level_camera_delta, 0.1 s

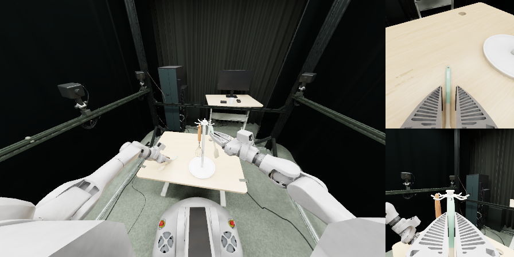R 112 359 496, -62 5 78, 78 0 62, 13. L -192 696 606, 41 79 46, 75 0 -66, 30. Base. Camera 732, 0 54 84, 100 1 0

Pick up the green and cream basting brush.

R499502500500500500487 L500500500500500500499 B500500500
